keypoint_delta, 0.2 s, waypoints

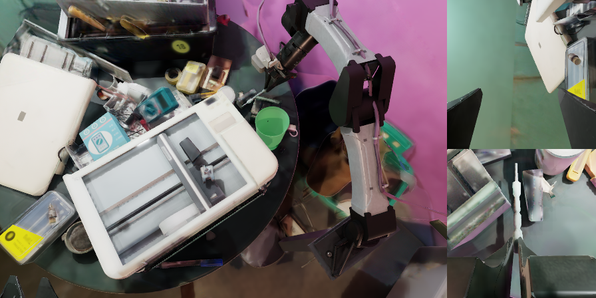R 131 719 442, -58 71 -40, -57 0 82, 5. L -344 574 -59, 7 12 99, 4 99 -12, 86. Camera 764, 1 94 33, 100 -1 0

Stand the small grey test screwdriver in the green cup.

R517490499483497517497501513 L500500500500504500500496501
